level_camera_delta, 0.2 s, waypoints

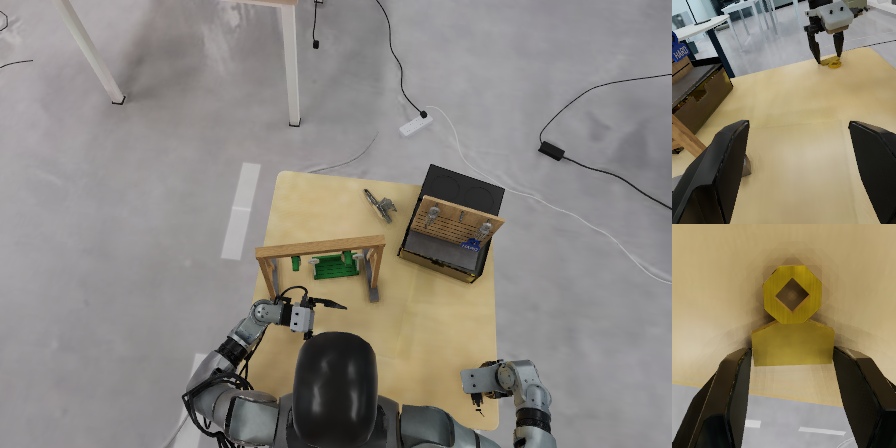R 375 1064 81, -9 100 1, -6 -1 100, 43. L 30 956 195, 99 11 -12, -14 26 -95, 58. Camera 1073, 2 91 42, 100 -2 0

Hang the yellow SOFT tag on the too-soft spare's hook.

R500498498500502500457 L500500500500500500501
